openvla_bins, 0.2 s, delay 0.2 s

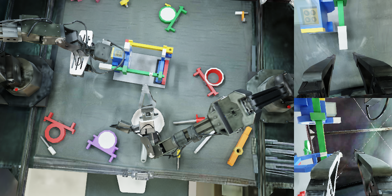R -6 -34 901, -18 -98 -4, -2 5 -100, 28. L -185 -118 961, 28 28 92, -19 95 -24, 34. Camera 1031, 0 -23 -97

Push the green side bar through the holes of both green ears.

128 128 128 128 128 128 113 128 128 128 129 128 128 141
